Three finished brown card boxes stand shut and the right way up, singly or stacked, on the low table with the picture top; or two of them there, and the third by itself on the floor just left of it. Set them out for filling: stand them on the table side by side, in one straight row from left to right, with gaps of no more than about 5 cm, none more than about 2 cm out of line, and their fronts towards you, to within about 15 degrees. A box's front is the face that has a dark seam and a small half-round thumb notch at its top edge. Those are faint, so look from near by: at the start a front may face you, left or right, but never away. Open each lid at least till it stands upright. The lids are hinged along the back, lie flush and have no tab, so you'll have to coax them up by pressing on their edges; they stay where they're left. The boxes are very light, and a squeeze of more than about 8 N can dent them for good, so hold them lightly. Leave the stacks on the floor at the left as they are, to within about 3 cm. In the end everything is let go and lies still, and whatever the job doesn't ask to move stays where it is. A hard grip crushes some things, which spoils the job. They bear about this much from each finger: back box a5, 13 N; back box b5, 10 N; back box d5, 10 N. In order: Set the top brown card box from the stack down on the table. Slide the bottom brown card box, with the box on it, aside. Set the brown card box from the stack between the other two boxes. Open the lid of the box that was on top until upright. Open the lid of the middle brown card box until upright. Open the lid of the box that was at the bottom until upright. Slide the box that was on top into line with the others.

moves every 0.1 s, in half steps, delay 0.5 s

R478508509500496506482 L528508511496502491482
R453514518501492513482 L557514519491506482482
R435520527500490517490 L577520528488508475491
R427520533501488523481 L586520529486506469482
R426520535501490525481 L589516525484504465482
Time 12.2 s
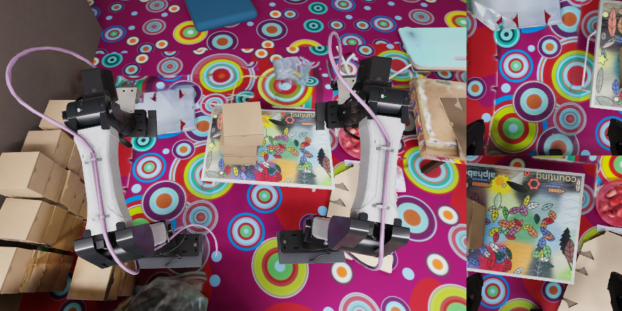C563 R563653357498587549600501502086 L428653356501588548600498502086

R425518533501490525490 L591514525486502465490
R423518534502490527481 L593514524484502463481
R421516535502490527482 L595514523484504463482
R423516534502490527490 L592512527486504463491
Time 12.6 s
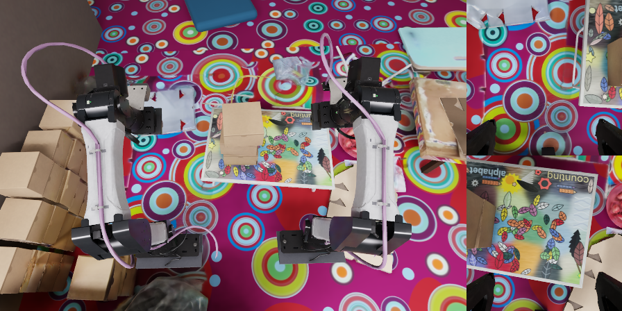C563 R555657360490587548599507508059 L439657361511590542599489497060

R421514535502490527481 L594512526486504463481
R421514535502490527482 L593510528486504463481
R425512533504490526490 L591506529488504464490
R444506526504492520500 L569500523491502471500
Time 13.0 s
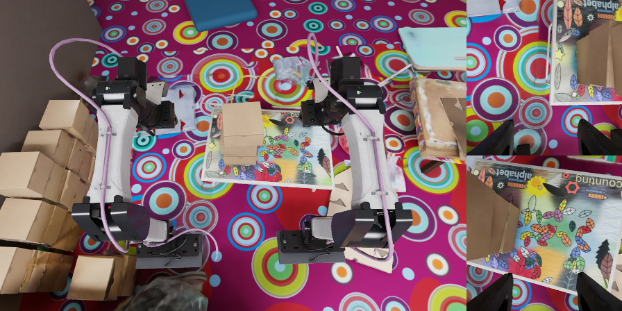C563 R544661365478586546598518514036 L452661365526591534596474495037

R450504521503494518481 L560498517492502475482
R456500519502494516482 L553494516493502477482
R455504517502494516495 L551496515494502479500
R461506515499494515500 L546498512492502479500
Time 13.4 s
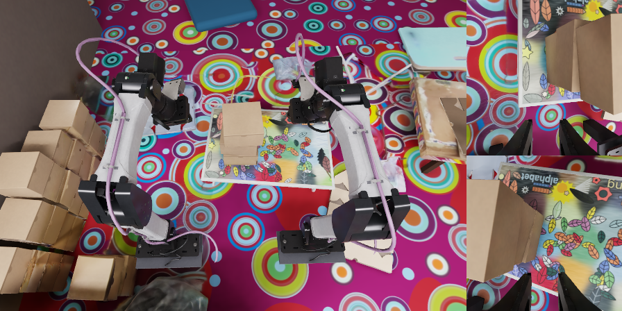C563 R533664369467583544594527519018 L465665369540588526591460494019

R466504511501494513500 L540498510493502483500
R469502510501494513500 L535496508496502484500
R471502507500494511500 L533496507496502484500
R472502506500494511500 L533496507495502487500
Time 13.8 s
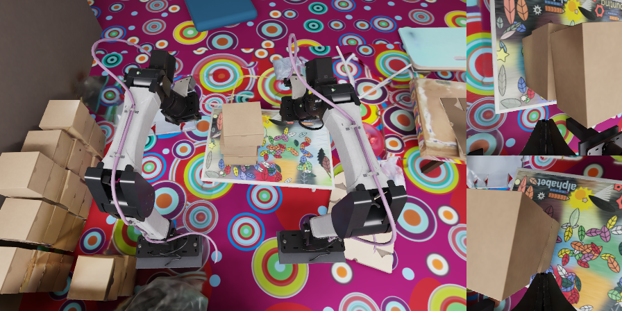C563 R529665371462581545592532521000 L471666371547585523588453494000

R471504507499496509500 L531500507493502488500
R472504506499496509500 L530500505493502488500
R478502504499496509500 L523496504496502489500
R484502502498496507500 L517494500498502490500
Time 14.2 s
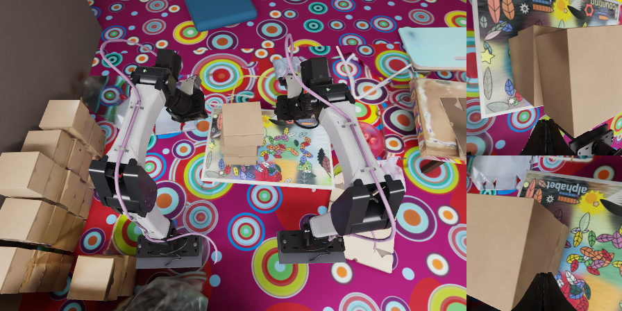C563 R525666373458579544590536523000 L475666373552583521585448495000

R487500501500498504500 L515494501499502492500
R489500500 L514494499497502493500
R489500500 L512496498498502494500
R489500500 L512496498498502494500
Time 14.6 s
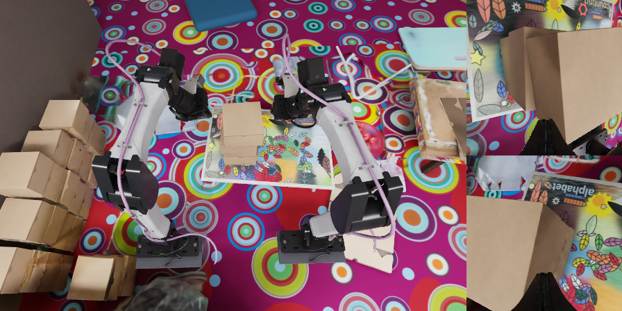C563 R523666374455578544589538524000 L477667374554582519584446495000

R491500499 L510496498
R494500500 L508496499
L504498499
hold
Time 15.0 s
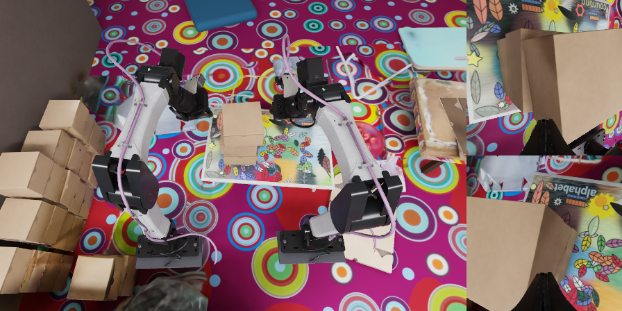C563 R522666374455578544589538524000 L478667374555581519583445495000

hold
hold
hold
R501510502 L501512504
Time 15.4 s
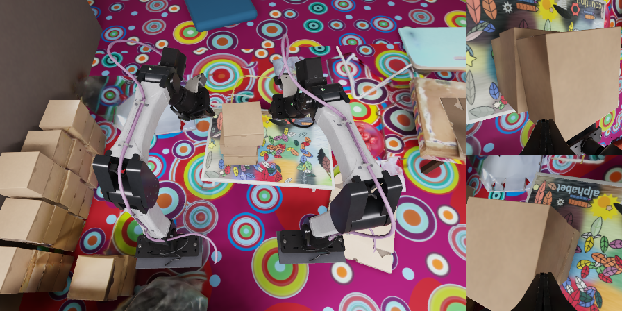C563 R522666374454577543589539524000 L479666374557580518582443494000

R500518506 L504522509
R502526506 L504534511
R503528507 L505546509
R503528507 L504552505
R505528507 L505550507
R505524507 L505542507
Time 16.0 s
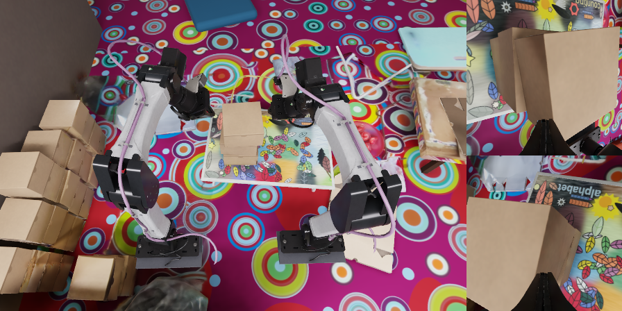C563 R521668374454578543589540524000 L480667374557580519582443494000

R503520507 L505534507
R503508507 L504524505
R498500507507500502500 L508516503
R491496505 L511510502
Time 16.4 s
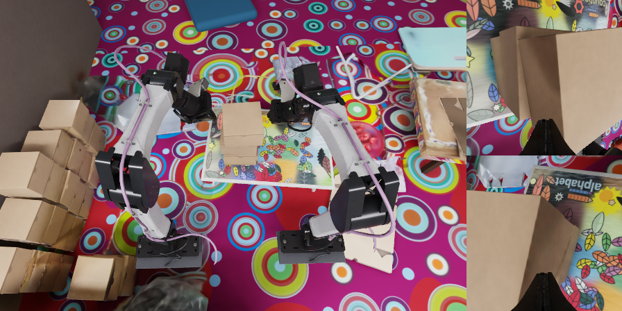C563 R521675374454579541589540524000 L480674374557581517582443496000

R490494502 L511508500
R487494501 L510508498
R489494498 L508508499
R490494497 L507508497
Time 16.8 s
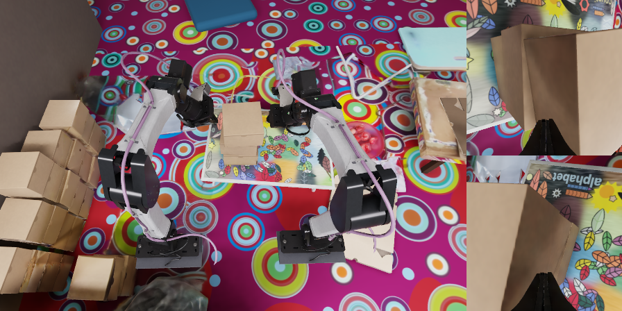C563 R521678374454578542589540524000 L482677375557580517582443495000

R496492500 L504508499
R503490503 L497508499
R508490503 L494506500
R508490503 L493506498
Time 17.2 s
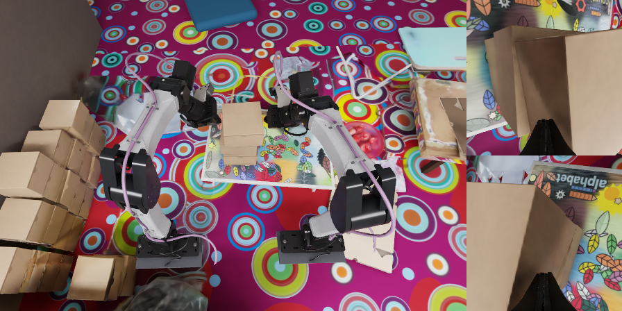C563 R518678374452577541588541525000 L485678375558580517581442494000

R508490503 L493506498
R507490502 L493504498
R507490502 L496498500
R504490500 L498494501
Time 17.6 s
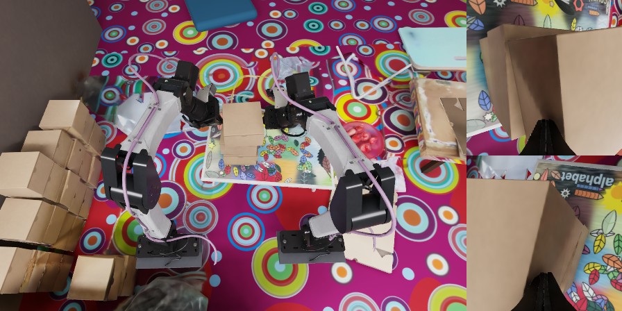C563 R517679374452577541587541525000 L485678375558580517581442495000

R503492501 L500492500
R502496499 L499492498
L499496498
hold
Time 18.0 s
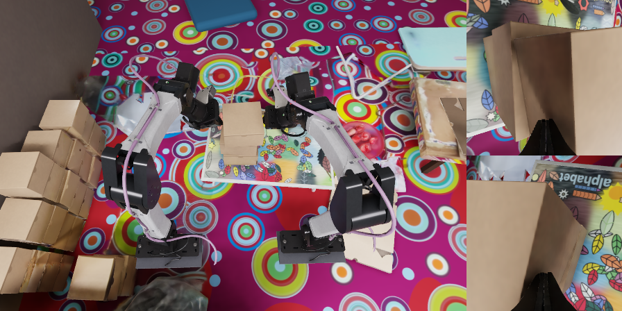C563 R518678374453577542588540525000 L485680375556581517582443495000

hold
hold
R489498498499496503500 L511498500499500496500
R477496496500494504500 L522496500500502494500
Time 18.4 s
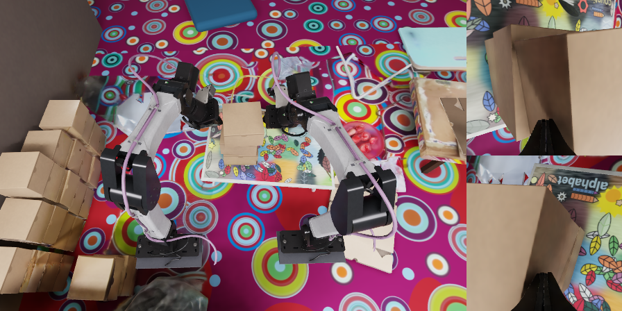C563 R518677374453577543588540525000 L485679375556580518582443495000

R472492494498492507500 L527492498501504491500
R468490495499490509500 L530488499501506491500
R475480497499492509500 L523480499500506489500
R475470497500492511500 L525470499500506489500
R475448497500492511500 L523448499500506489500
R474428495499492509500 L523428499500506489500
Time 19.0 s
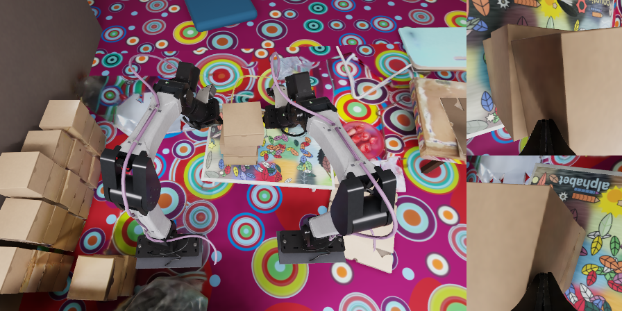C563 R516677373452577543588540526000 L486678375557580518582443494000

R504440483499492509500 L552440497500508489500
R531468469495492508500 L583464493498508490500
R530496462490492508500 L582492490493510492500
R535500458490488508500 L589500491493508492500
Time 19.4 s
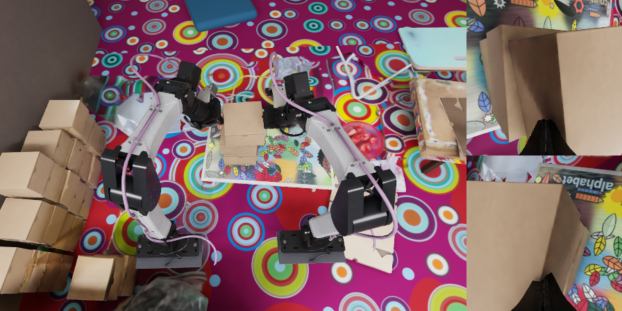C563 R516674374452576544588540526000 L486674375557580519582443494000

R536498460494486511500 L589500498495504493500
R527496466494484511500 L581498499497504493500
R532494466496484512500 L590494499499504492500
R536492465496484512500 L592494505501502491500
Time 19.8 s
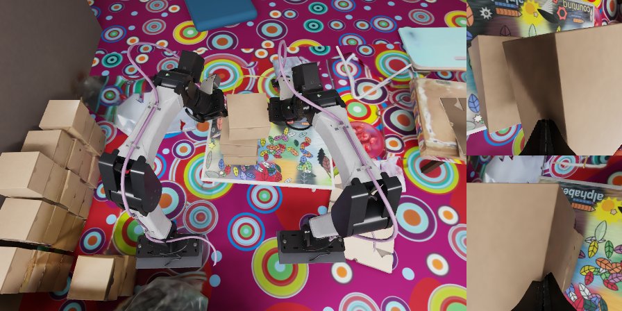C563 R524668373455576546589539522000 L494668373559579519581442490000

R526490468496484512500 L583494509501502491500
R530488467496486512500 L590494506501502491500
R534484467499484513500 L591494508502502493500
R525482471499486513500 L583494509503502492500
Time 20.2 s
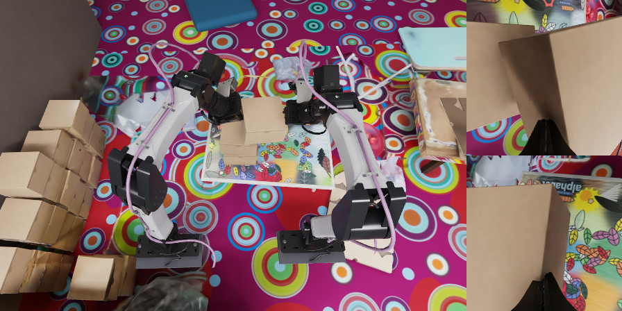C563 R534669371456577545590539521000 L505668370559579516581442491000

R530480473501486513500 L590496506503502492500
R533482474499486513500 L591498508502500493500
R524484478498486516500 L583496509502502493500
R529490480496486517500 L593498507502504493500
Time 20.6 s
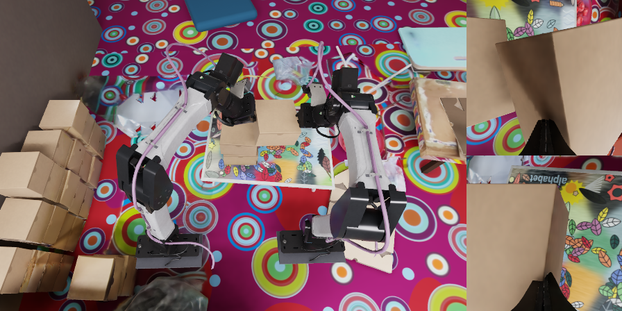C563 R544670368456578544590539519000 L514667369560579515580441490000

R533496479496486517500 L592502505502502493500
R521494481496488519500 L581502505502502493500
R525500482498488518500 L588512500500502494500
R530506484498488518500 L592518505502502495500
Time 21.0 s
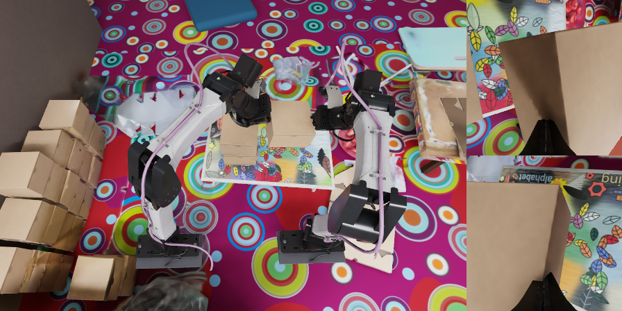C563 R556668366458578546591538517000 L526666367561578515580440489000

R518502486498488518500 L581516509502502495500
R519516488496490519500 L585530503502504493500
R522524489498490518500 L584536506502502493500
R511518489499490520500 L573526510503502492500
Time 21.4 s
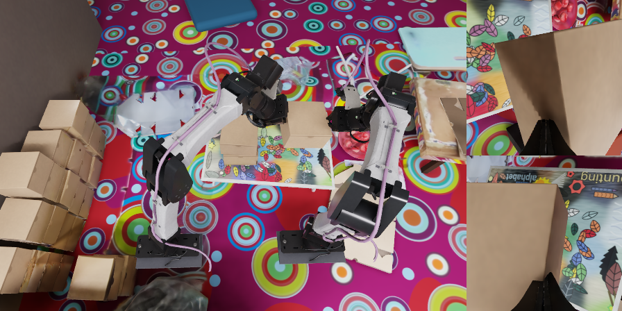C563 R565669364459579546591538517000 L535666366561578514579440488000

R508532493499492520500 L573538510505502492500
R503544492499492520500 L569546512505502492500
R500566494497494520500 L563564512505502492500
R496580495497494520500 L560586511503504492500
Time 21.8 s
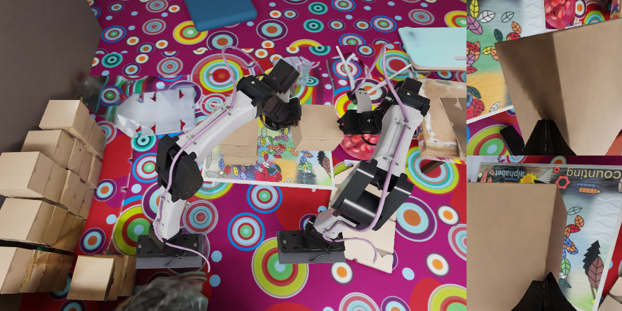C563 R574673364459579546591538517000 L544670365560579513580441488000

R487580499499494520500 L549598509502504493500
R481576501503494518500 L544592513503504490500
R479574502503496518500 L541586512506504489500
R477574502503496518500 L541580512506506489500
